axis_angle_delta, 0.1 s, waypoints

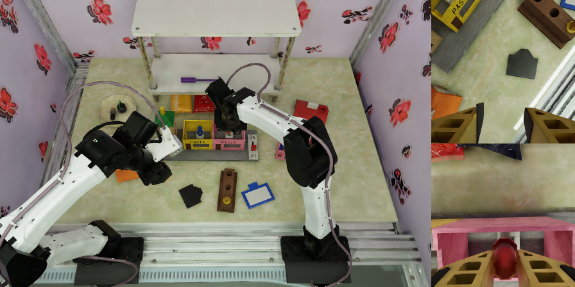R 390 -57 87, 34 1 -94, -2 -100 -2, 16. L 180 136 206, 24 -33 -91, -81 -58 0, 34. Camera -166 -4 952, 49 -1 -87, -1 -100 0

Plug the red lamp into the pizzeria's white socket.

right position: 0.0 -0.3 -0.3; rotation: -0.76 0.06 -0.65 0.6; gripper: 0.0
left rotation: -0.88 -0.48 -0.03 0.6; gripper: 3.4
